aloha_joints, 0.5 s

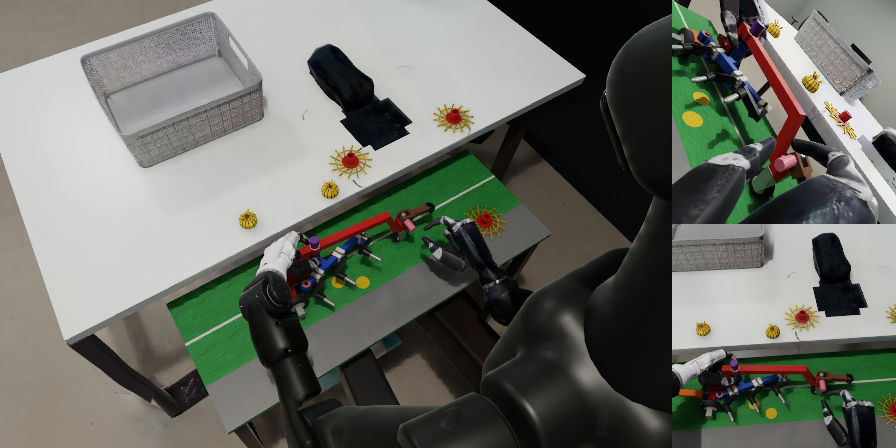R joints 1 -4 27 14 -47 -7 -46, 384 -69 8, 74 65 -18, 58 -46 67, 12, tips 0 92 166, -1 127 181, -14 93 121, -32 100 124, -51 106 119. L joints -23 17 -2 13 36 -1 -44, 463 137 -30, -10 -71 -70, 99 -15 1, 19, tips -3 103 162, -4 147 168, 12 111 112, 28 109 113, 48 110 110. Camera -14 345 882, 48 -26 -84, -47 -88 0
[-0.401, 0.299, -0.029, 0.229, 0.635, -0.013, -0.772, 0.20, -0.003, 0.103, 0.162, -0.004, 0.147, 0.168, 0.012, 0.111, 0.112, 0.028, 0.109, 0.113, 0.048, 0.110, 0.110, 0.020, -0.067, 0.467, 0.246, -0.814, -0.118, -0.799, 0.13, 0.000, 0.092, 0.166, -0.001, 0.127, 0.181, -0.014, 0.093, 0.121, -0.032, 0.100, 0.124, -0.051, 0.106, 0.119]

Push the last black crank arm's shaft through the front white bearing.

[-0.401, 0.299, -0.029, 0.229, 0.635, -0.013, -0.772, 0.00, -0.003, 0.102, 0.162, -0.004, 0.146, 0.168, 0.012, 0.111, 0.112, 0.028, 0.109, 0.113, 0.048, 0.110, 0.110, 0.095, 0.058, 0.394, 0.055, -0.361, 0.046, -0.573, 0.10, 0.000, 0.092, 0.166, -0.001, 0.127, 0.181, -0.014, 0.093, 0.121, -0.032, 0.100, 0.124, -0.051, 0.106, 0.119]
